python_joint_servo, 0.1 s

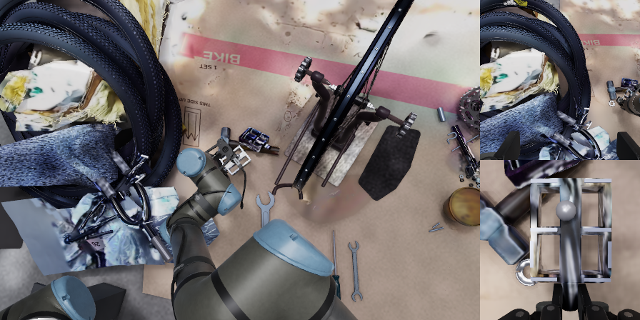R joints -34 -154 -83 -32 83 93, 528 103 89, 12 -9 -99, -59 -80 0, 16. L joints -47 -53 -110 -86 71 39, 375 434 752, 49 -1 -87, 0 -100 1, 87. Camera 381 -141 1217, 17 17 -97, 26 -96 -12
right.servo_j([-0.591, -2.688, -1.442, -0.567, 1.444, 1.615])
right.gripper.move(0.016)
left.servo_j([-0.814, -0.927, -1.914, -1.498, 1.240, 0.688])
left.gripper.move(0.087)

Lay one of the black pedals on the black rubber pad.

right.servo_j([-0.591, -2.673, -1.449, -0.575, 1.445, 1.615])
right.gripper.move(0.000)
